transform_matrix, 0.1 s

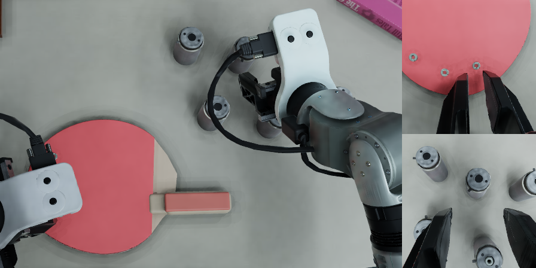R 378 -197 82, 61 17 -77, 26 -97 -1, 47. L 236 43 33, 12 -48 -87, -97 -25 0, 13. Camera 147 -3 733, 24 -17 -96, -6 -98 16
right matrix: 0.747 0.256 0.614 0.378 0.192 -0.967 0.169 -0.197 0.637 -0.008 -0.771 0.082; gripper: 0.047
left matrix: 0.219 -0.968 0.124 0.236 -0.839 -0.252 -0.482 0.043 0.497 0.002 -0.868 0.033; gripper: 0.013

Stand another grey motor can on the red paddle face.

right matrix: 0.764 0.247 0.596 0.388 0.190 -0.969 0.158 -0.196 0.617 -0.007 -0.787 0.085
